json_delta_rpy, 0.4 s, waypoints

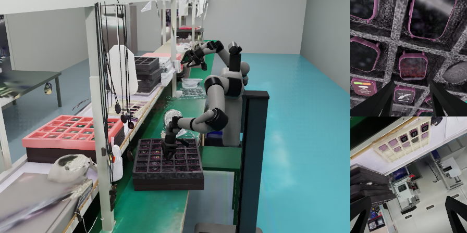R 279 -248 562, 79 2 -62, 29 87 39, 89. L 325 179 135, 16 8 -98, -42 91 0, 43. Camera 42 1792 968, 14 -93 -34, -99 -15 0

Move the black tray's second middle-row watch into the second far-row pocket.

{"left": {"position": {"x": -2.9, "y": -0.9, "z": -2.0}, "rotation": {"roll": 0.5, "pitch": -0.3, "yaw": -0.5}}}
